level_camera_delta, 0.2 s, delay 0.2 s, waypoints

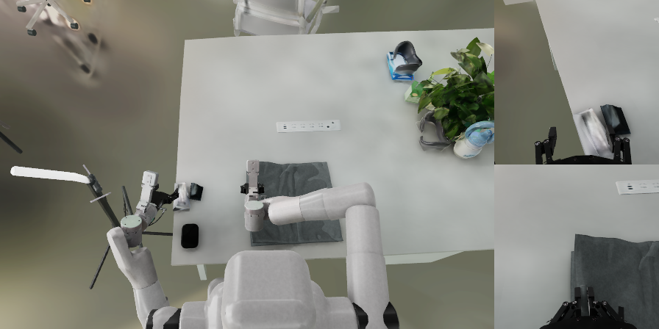R 20 1133 491, -1 67 74, 100 0 1, 9. L -303 1103 452, 19 59 79, 97 1 -24, 70. Camera 1225, 0 89 45, 100 0 0

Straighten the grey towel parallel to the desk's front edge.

R522465502500500500491
